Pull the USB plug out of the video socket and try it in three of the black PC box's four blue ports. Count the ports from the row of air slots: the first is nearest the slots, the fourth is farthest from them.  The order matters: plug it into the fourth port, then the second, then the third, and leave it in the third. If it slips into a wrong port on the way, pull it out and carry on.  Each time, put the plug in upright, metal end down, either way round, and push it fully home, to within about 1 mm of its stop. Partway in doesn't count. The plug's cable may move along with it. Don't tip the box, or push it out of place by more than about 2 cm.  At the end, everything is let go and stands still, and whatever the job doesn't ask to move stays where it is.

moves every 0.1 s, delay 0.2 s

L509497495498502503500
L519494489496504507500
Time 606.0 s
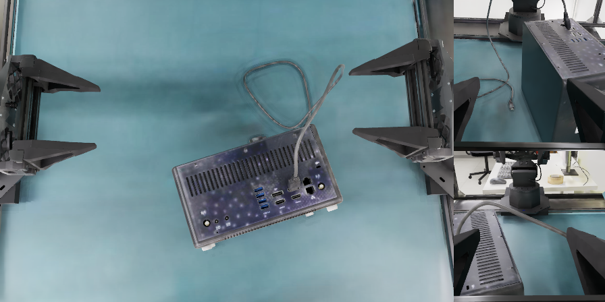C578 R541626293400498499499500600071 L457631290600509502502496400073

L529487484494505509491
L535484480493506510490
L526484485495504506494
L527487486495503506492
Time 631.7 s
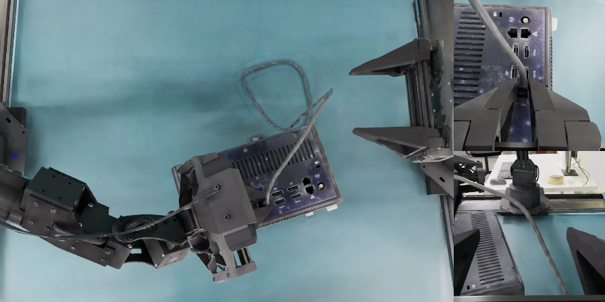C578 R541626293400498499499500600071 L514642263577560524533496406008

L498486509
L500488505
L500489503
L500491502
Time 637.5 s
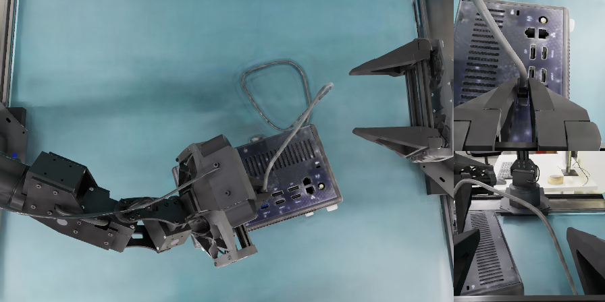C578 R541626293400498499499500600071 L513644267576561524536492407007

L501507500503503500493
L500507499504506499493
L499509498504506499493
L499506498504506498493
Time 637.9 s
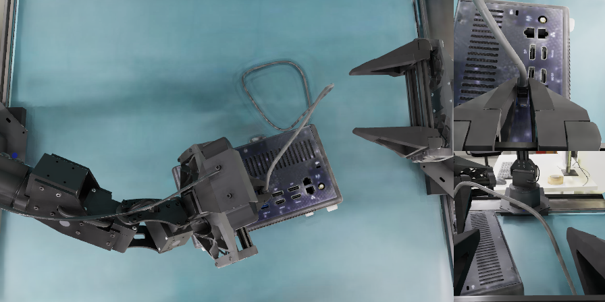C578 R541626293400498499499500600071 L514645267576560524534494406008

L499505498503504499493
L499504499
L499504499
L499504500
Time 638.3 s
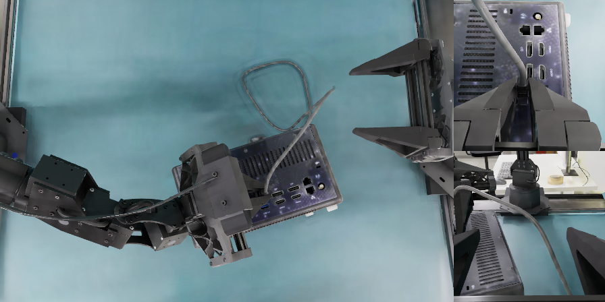C578 R541626293400498499499500600071 L514646267578558523530497404008

L499503500
L499504500
L499504500
L498504499
L499504500
L499503500
L499504500
L499504500
L499505500
L499503500
L499504500
L499503499
L499504500
L499504500
L499505500
L499506499
L499507500
L499507499
L499507499
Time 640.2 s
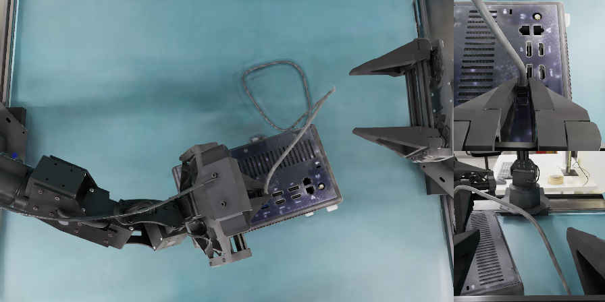C578 R541626293400498499499500600071 L514646267579557523529498404008

L499507499
L499507499
L499508499
L498507500
L499507499
L499507499
L499507500
L499507499
L499507500
L499507499
L499507499
L499507500
L500503499499500500493
L501499500498500498493
L501496499
L501493499499501497493
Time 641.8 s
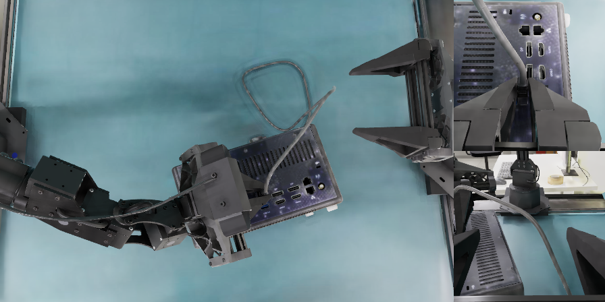C578 R541626293400498499499500600071 L514646267579557523529497404008

L500489499499501497493
L500485499498501496493
L500482500498501495493
L500478499498501494493
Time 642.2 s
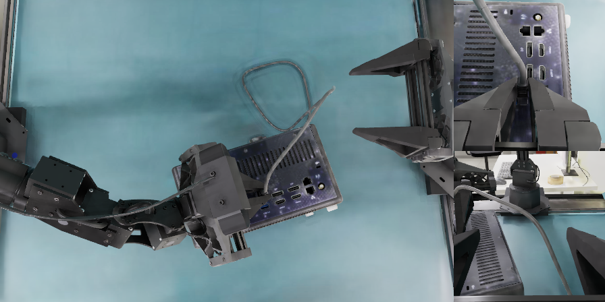C578 R541626293400498499499500600071 L514646267579557523530496405007

L500475500498501493493
L500472500498502493493
L500469498500501495493
L500467497502500498493
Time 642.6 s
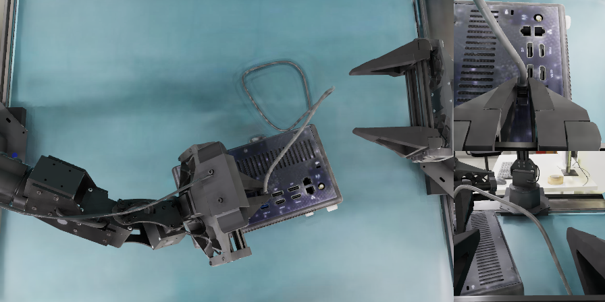C578 R541626293400498499499500600071 L514645267580556522530495405007

L500471494504500501493
L501476492505499503493
L501487490505500503493
L501494489504500503493
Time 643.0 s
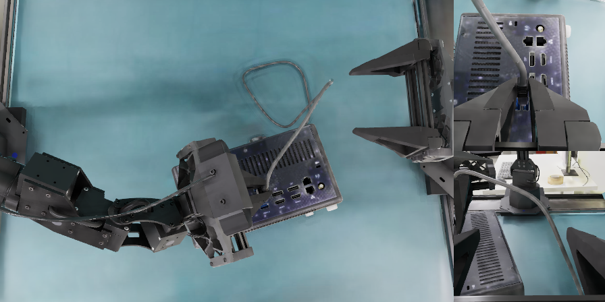C578 R541626293400498499499500600071 L514641267578557526532499405007

L501494492503501501493
L501492495
L501494497
L501493498500501497493
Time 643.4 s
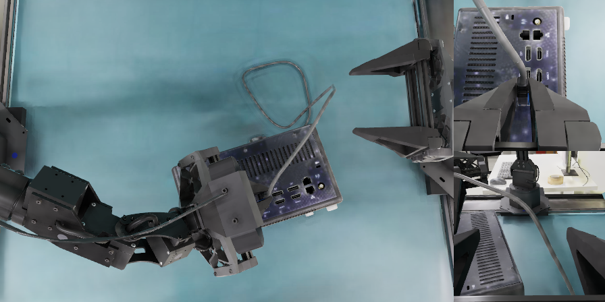C578 R541626293400498499499500600071 L513642266574561529533506406008

L500496498
L499498498
L499498498
L500497498
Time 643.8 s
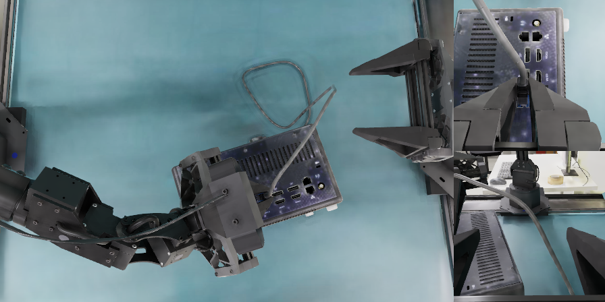C578 R541626293400498499499500600071 L514642266575560529533505406008

L500494497
L499494497
L499494498
L499493498
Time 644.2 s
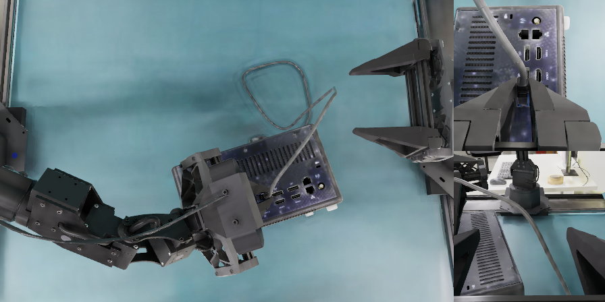C578 R541626293400498499499500600071 L514643266575560529533506406008

L499494498
L499494498
L499495499
L499494498
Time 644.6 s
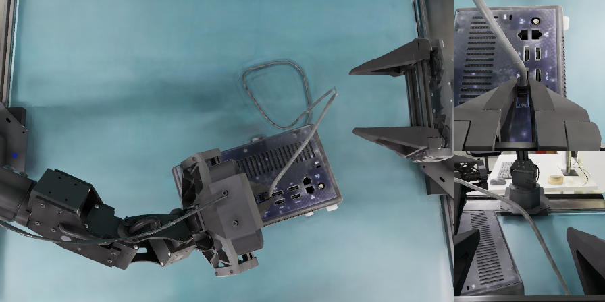C578 R541626293400498499499500600071 L514643265575559529532506406008

L499495500
L499497500
hold
hold
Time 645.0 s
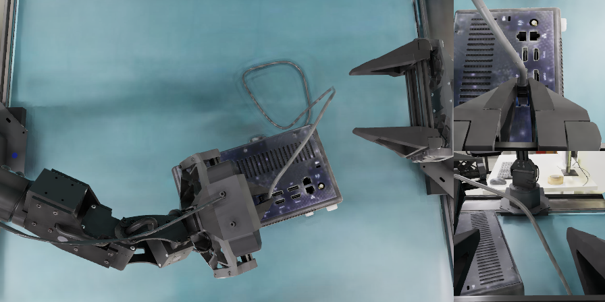C578 R541626293400498499499500600071 L514642265576559529532505405008

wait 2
L500503500
L501507500
L501507499
L501508499
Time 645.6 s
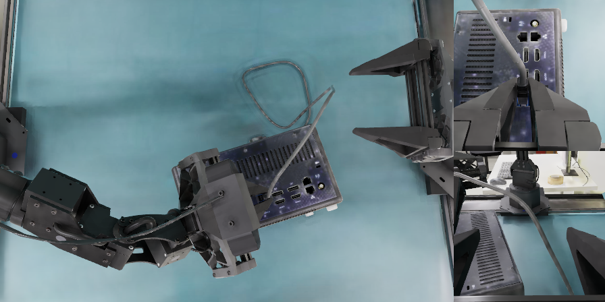C578 R541626293400498499499500600071 L514642265576559529532505405008

L501508499
L500509498
L501507499
L501506499
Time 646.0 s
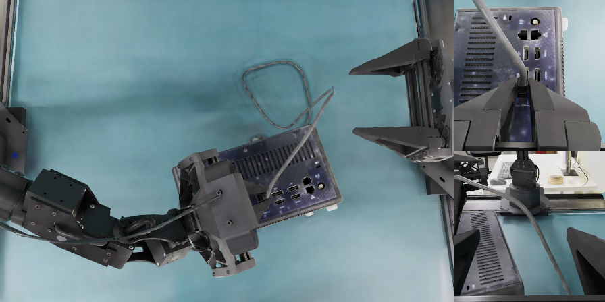C578 R541626293400498499499500600071 L514643265576558529532505405008

L501505499
L501505499
L501505499
L501506499
L501505499
L501503500
L500503500
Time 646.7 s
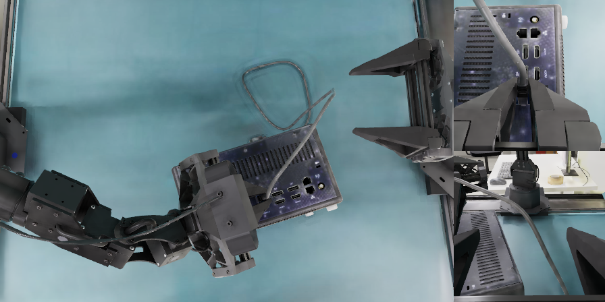C578 R541626293400498499499500600071 L514643265576558529532505405008

L500503500
L500503499
L500503500
L500502500
L500502500
L500502500
L500502500
L500502500
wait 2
L500501498500502501493
L501502496500503501493
L501502496500503501493
L500503496499503501493
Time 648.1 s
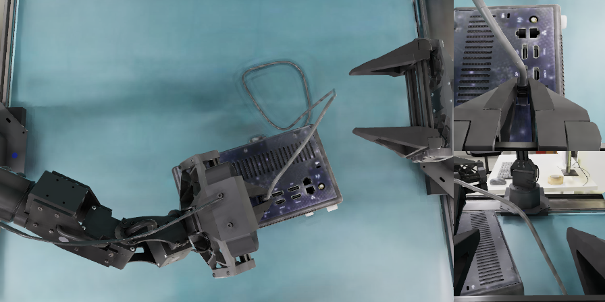C578 R541626293400498499499500600071 L514643265576558528531506405008

L501502497
L501502497
L502503499500500500493
L503504500500498501493
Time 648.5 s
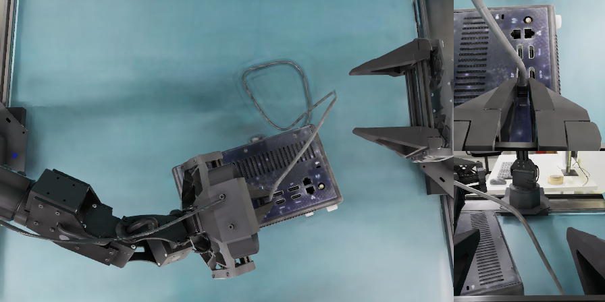C578 R541626293400498499499500600071 L514644264577558526529505404008

L503505501499497500493
L502501501498497498493
L501499501498498497493
L500499501498500496493
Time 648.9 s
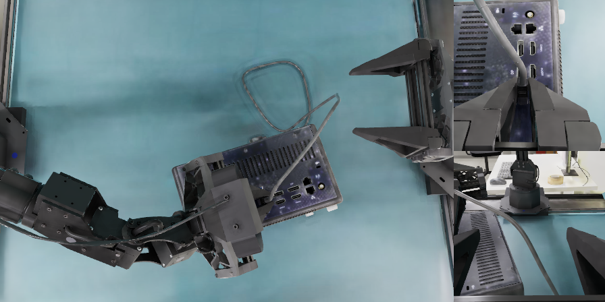C578 R541626293400498499499500600071 L515646264576559528531505405008

L499502501498501496493
L499503500498501496493
L499504500
L499503500
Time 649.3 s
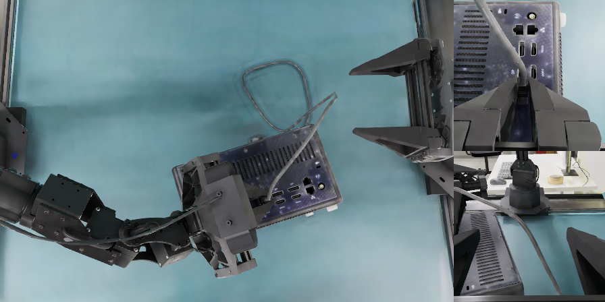C578 R541626293400498499499500600071 L514646265578557528533502405008

L499503500
L499503500
L499502500
L499503500
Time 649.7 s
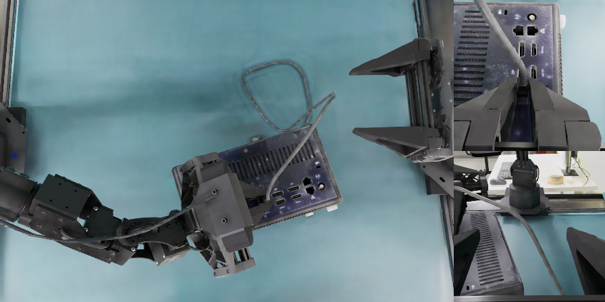C578 R541626293400498499499500600071 L514646265579555527532500405008

L499503500
L499503501
L499504501
L499504501
L499503500
L499503501
L499504500
L499503501
L499502500
L499502501
L499503501
L499503501497500500493
L499503502494500499493
L499503501492501498493
L499503501491501498493
L499502500494501499509
L499500500496500500500
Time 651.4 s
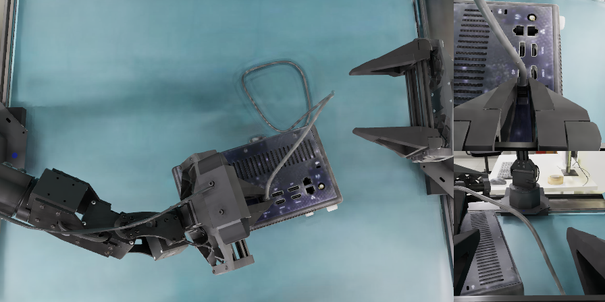C578 R541626293400498499499500600071 L514646265580555524532495405008

L500499500497500500514
hold
L500497500500500499506
L500495502
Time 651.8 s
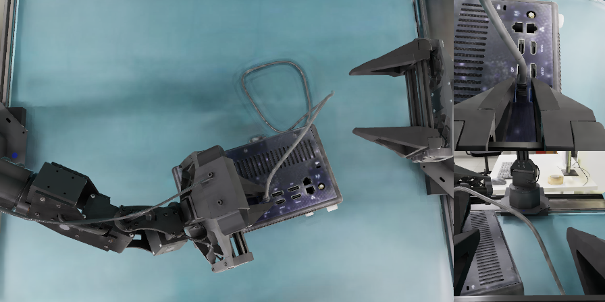C578 R541626293400498499499500600071 L514647264580556521532490406016

L499493502501500498512
L500490503501500497512
L496484500501500496517
L493480500502500495511
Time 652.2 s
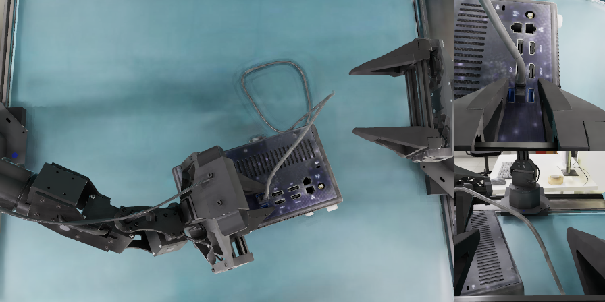C578 R541626293400498499499500600071 L514647265580556521532490406027

L484474496501501494510
L477470494501501493505
L475472493501501493500
L478476495502501494500
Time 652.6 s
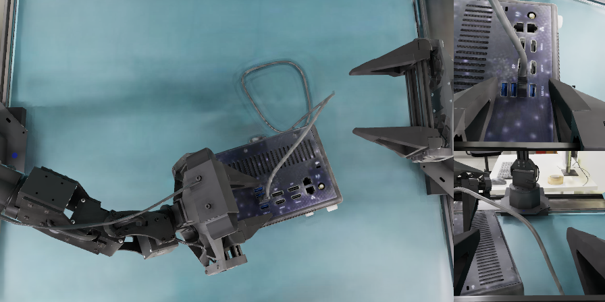C578 R541626293400498499499500600071 L511644264582553522532490406044

L481480497502501495500
L485483499501500496500
L489485500500500497500
L491486500501500497500
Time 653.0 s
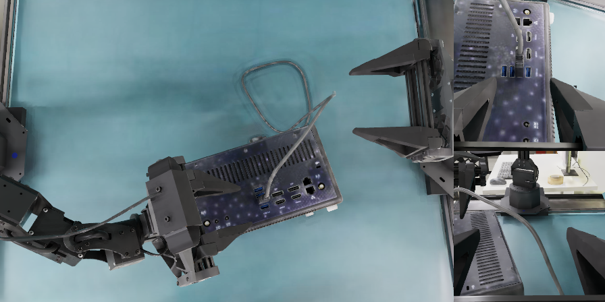C578 R541626293400498499499500600071 L505639261584549523531490405045

L491487500501500497500
L491487500501500497500
L491487499500501497500
L491486499500501496500
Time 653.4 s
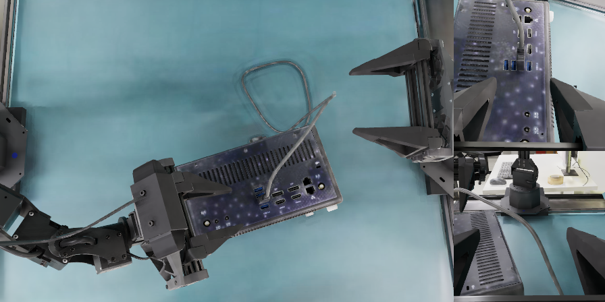C578 R541626293400498499499500600071 L502638261585548523531490406045

L492488500500500497500
L495489501
L497491502
L498490502
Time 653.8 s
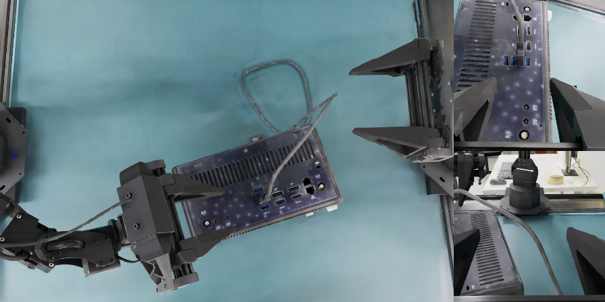C578 R541626293400498499499500600071 L500637260585547523531490406045

L498490502
L498490502
L498493501
L499497500
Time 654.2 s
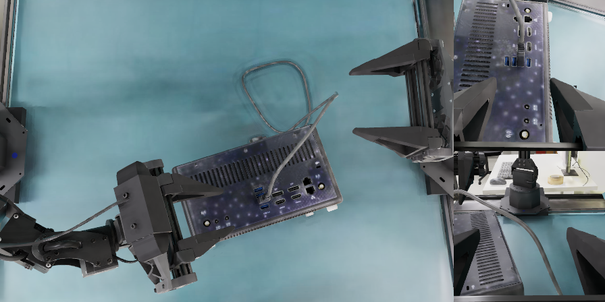C578 R541626293400498499499500600071 L499636260586546523531489406045

hold
hold
hold
hold
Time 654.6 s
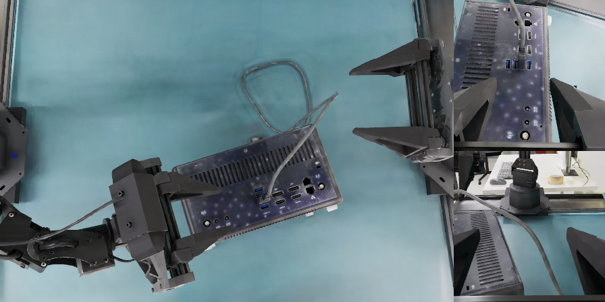C578 R541626293400498499499500600071 L499635260586546523531489406045

hold
hold
hold
hold
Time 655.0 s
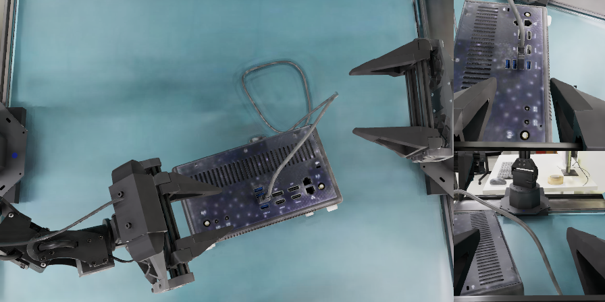C578 R541626293400498499499500600071 L499635260586545523531489406045

hold
hold
hold
hold
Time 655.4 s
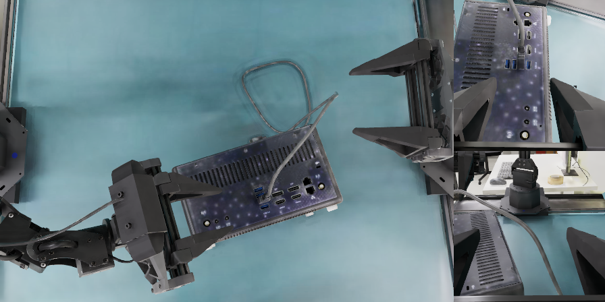C578 R541626293400498499499500600071 L499635260586545523531489406045

hold
hold
hold
hold
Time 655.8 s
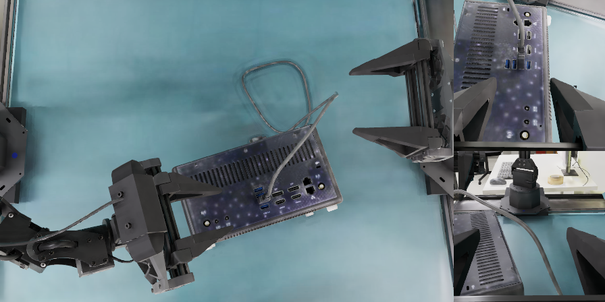C578 R541626293400498499499500600071 L499635260586545523531489406045

done
